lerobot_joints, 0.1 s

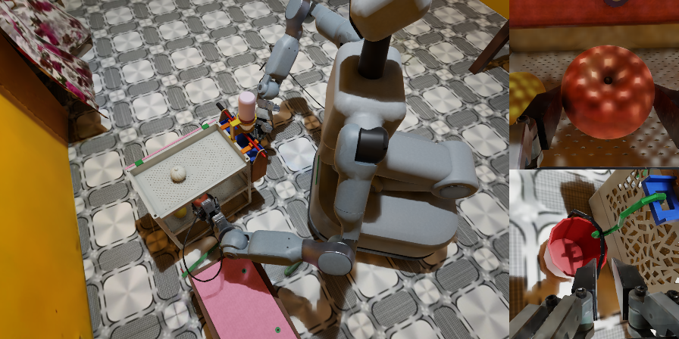R joints 14 39 -103 96 4 16 -3, 351 -84 179, 10 70 -71, 75 41 52, 15. L joints 66 -48 -22 -79 -29 -4 41, 529 255 254, 68 -64 -34, -69 -73 0, 68. Camera 208 707 1366, 9 -49 -87, -98 -18 0
{"right_j1.pos": 13.7, "right_j2.pos": 39.1, "right_j3.pos": -103.3, "right_j4.pos": 96.0, "right_j5.pos": 3.7, "right_j6.pos": 15.8, "right_j7.pos": -3.0, "right_grip.pos": 15, "left_j1.pos": 66.0, "left_j2.pos": -48.1, "left_j3.pos": -21.6, "left_j4.pos": -78.5, "left_j5.pos": -28.6, "left_j6.pos": -3.9, "left_j7.pos": 41.4, "left_grip.pos": 67}

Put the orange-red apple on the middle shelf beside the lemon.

{"right_j1.pos": 13.7, "right_j2.pos": 39.1, "right_j3.pos": -103.3, "right_j4.pos": 96.0, "right_j5.pos": 3.7, "right_j6.pos": 15.8, "right_j7.pos": -3.0, "right_grip.pos": 15, "left_j1.pos": 64.0, "left_j2.pos": -49.2, "left_j3.pos": -20.3, "left_j4.pos": -78.0, "left_j5.pos": -27.7, "left_j6.pos": -3.0, "left_j7.pos": 40.9, "left_grip.pos": 27}
